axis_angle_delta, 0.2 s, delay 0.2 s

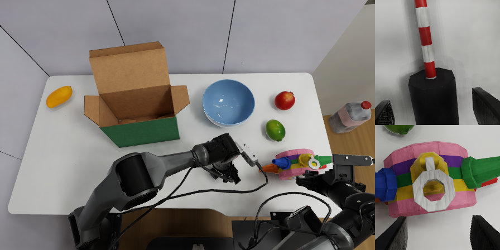R 139 -360 174, 51 -9 -85, -13 -99 2, 51. L 196 -91 51, 1 -3 -100, -81 -59 1, 64. Camera 1 -3 862, 41 3 -91, 0 -100 -4

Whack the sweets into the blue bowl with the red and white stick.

right position: 1.9 -0.1 0.8; rotation: -0.41 -0.70 0.59 10.1; gripper: 5.2
left position: 0.0 0.1 -3.0; rotation: 0.90 0.44 0.00 1.2; gripper: 6.5
